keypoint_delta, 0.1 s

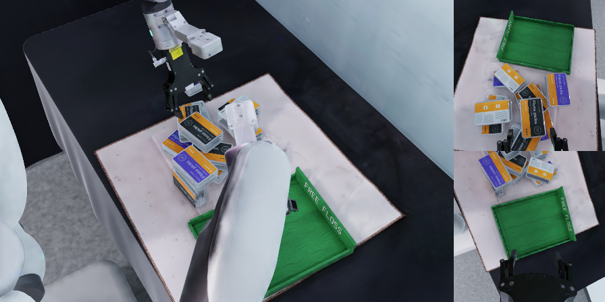R 61 727 437, 11 91 39, 98 -17 14, 69. L -67 788 740, 28 91 -30, -76 2 -66, 69. Camera 932, 0 79 61, 100 0 0

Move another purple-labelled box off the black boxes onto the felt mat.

R500500500500500500500500500 L502495438502493488509495493
